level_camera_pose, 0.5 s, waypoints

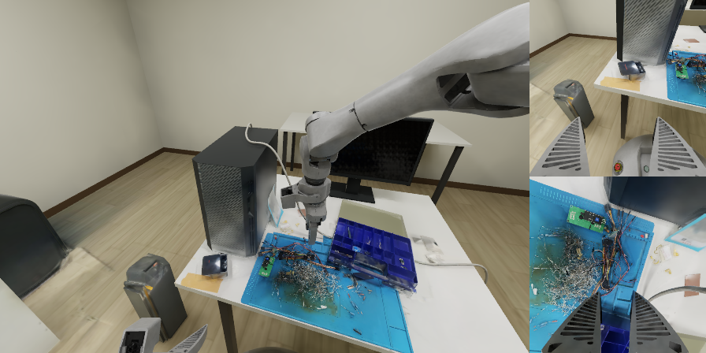R 154 531 535, 8 99 14, 2 -14 99, 52. L -209 574 261, -2 65 76, 100 1 2, 119. Base. Camera 641, 0 50 87, 100 0 0
R538633384508599514502486599052 L448643315498565576600501502119 B500500500

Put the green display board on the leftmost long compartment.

R526638379511597522446488583052
